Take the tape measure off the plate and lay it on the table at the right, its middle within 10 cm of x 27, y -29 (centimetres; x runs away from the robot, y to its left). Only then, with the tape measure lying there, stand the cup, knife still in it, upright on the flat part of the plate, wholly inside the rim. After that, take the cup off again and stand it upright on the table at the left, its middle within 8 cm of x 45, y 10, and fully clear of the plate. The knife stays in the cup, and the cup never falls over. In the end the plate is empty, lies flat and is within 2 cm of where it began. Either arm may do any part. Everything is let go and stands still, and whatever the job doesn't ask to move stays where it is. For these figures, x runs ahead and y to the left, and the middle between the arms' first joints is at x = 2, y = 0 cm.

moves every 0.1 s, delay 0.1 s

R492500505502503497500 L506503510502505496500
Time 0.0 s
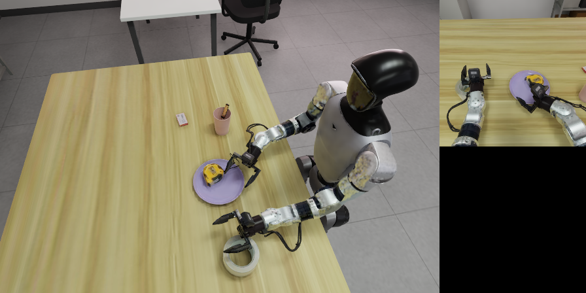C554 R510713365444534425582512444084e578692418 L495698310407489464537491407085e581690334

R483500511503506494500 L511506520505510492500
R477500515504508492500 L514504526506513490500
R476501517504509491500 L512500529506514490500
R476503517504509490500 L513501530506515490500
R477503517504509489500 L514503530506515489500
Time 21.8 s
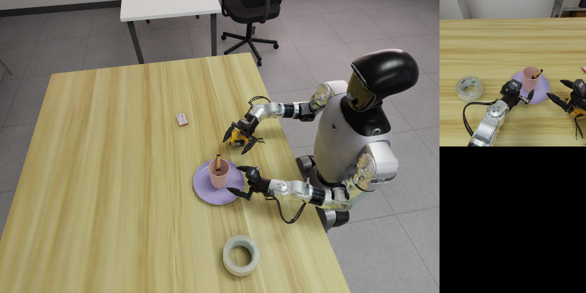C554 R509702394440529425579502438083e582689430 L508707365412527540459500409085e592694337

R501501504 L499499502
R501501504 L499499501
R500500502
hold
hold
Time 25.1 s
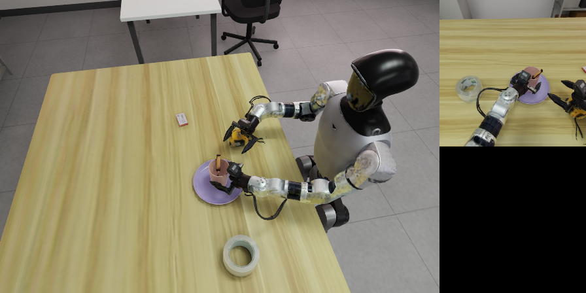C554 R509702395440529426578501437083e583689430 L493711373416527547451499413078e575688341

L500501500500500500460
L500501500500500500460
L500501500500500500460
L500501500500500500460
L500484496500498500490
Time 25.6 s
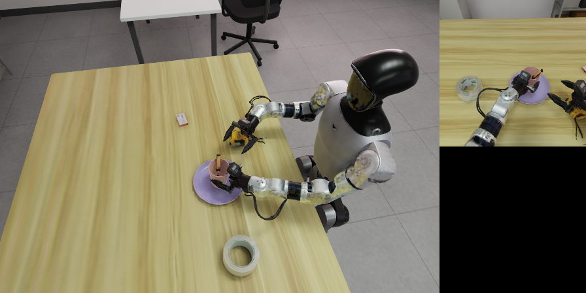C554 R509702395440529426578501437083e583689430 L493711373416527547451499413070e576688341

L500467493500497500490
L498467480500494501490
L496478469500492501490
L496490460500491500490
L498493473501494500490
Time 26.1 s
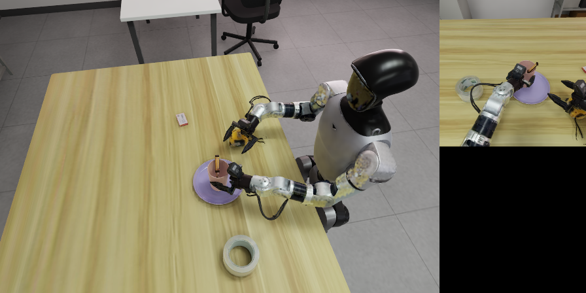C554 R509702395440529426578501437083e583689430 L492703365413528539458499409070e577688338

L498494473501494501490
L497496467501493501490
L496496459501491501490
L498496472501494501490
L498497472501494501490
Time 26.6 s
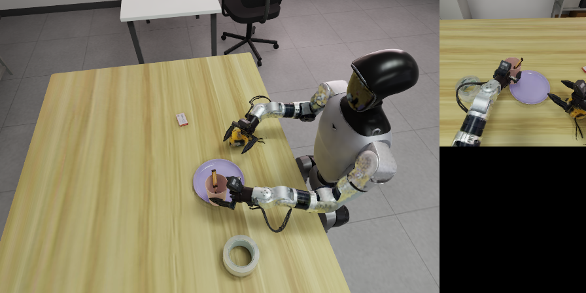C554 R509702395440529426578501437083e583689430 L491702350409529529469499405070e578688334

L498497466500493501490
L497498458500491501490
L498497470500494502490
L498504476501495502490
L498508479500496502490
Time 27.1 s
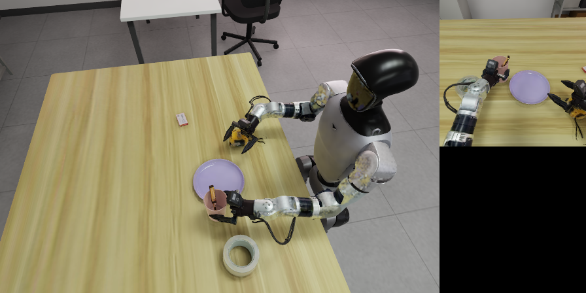C554 R509702395440529426578501437083e583689430 L490702337406529520479499402070e579688330

L498511478500495501490
L498508481500496502490
L498503487500497502490
L498503493
L498503497
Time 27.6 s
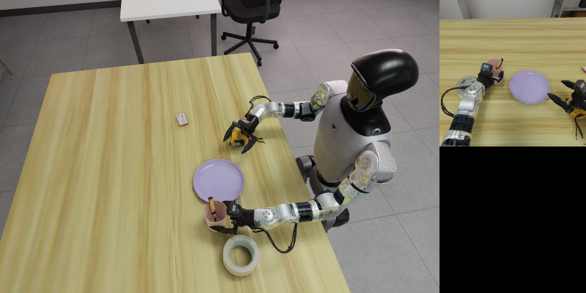C554 R509702395440529426578501437083e583689430 L490708330405529514485500401070e578687329

L498504498
L498504498
L498503498
L499504499
L499503499499499502490
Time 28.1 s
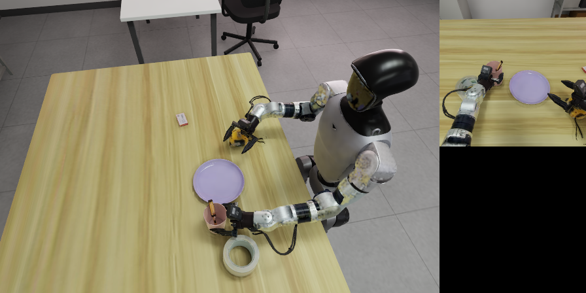C554 R509702395440529426578501437083e583689430 L490711329405529514486501401070e578687329

hold
hold
hold
hold
L500501499499500500516
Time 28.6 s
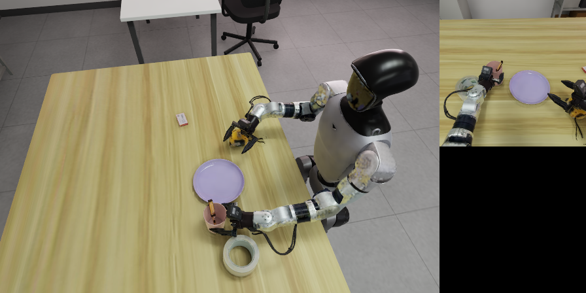C554 R509702395440529426578501437083e583689430 L490711330405527514486501401070e577687330

L500501499499500500516
L500500499499500500513
L499497500
L499497500
hold
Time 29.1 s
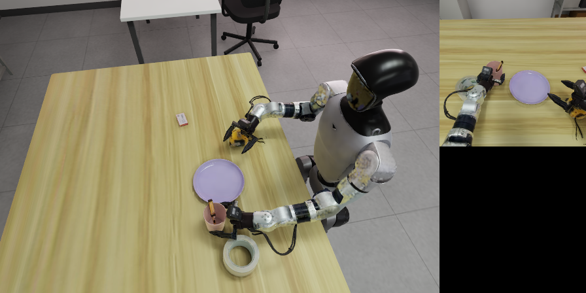C554 R509702395440529426578501437083e583689430 L490712329405528513486500401084e578687330

hold
L513493498
L526488497
L531484497
L518485501
L515487501
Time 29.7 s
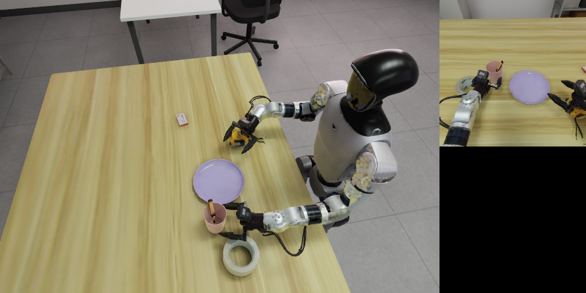C554 R509702395440529426578501437083e583689430 L498709327405528512487497401084e586691329

L516492500
L518494499
L514494499
L512495499
L510497499
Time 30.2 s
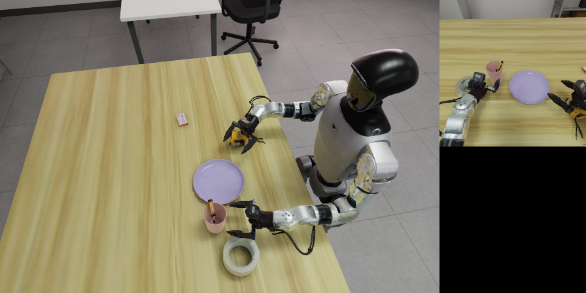C554 R509702395440529426578501437083e583689430 L504705327404527512486497401084e593692328

L510498499
L510499498
L510499498
L509499498
L506501499
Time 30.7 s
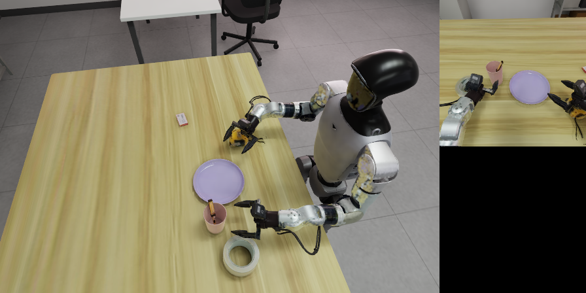C554 R509702395440529426578501437083e583689430 L507703327404526512486497401084e596692327

L504502500
L503503500
L503503500
L503504499
L503504499
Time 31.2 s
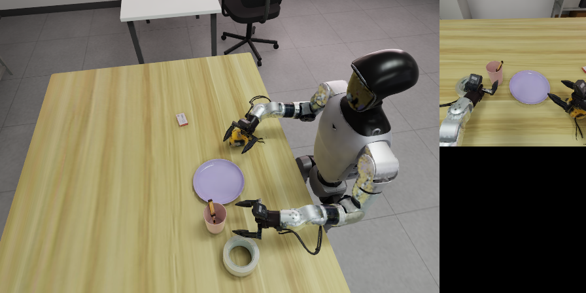C554 R509702395440529426578501437083e583689430 L508702327404526513486497401084e597692327

L502503499
L501502500
hold
hold
hold
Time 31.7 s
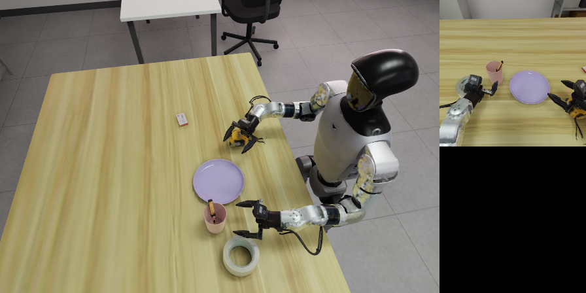C554 R509702395440529426578501437083e583689430 L509703327404527513486499401084e597692327

hold
hold
hold
hold
hold
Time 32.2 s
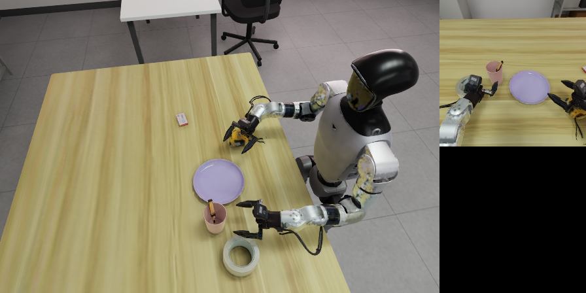C554 R509702395440529426578501437083e583689430 L509703326405527513486499401084e597692327

hold
hold
hold
hold
hold
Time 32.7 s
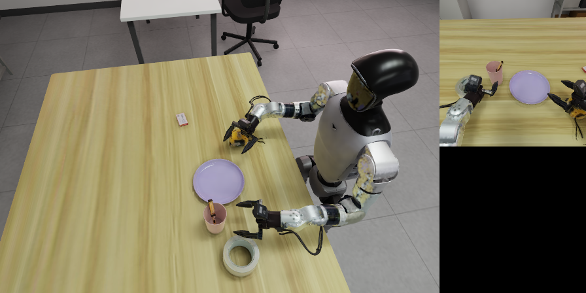C554 R509702395440529426578501437083e583689430 L509703326405527513486499401084e597692327

done
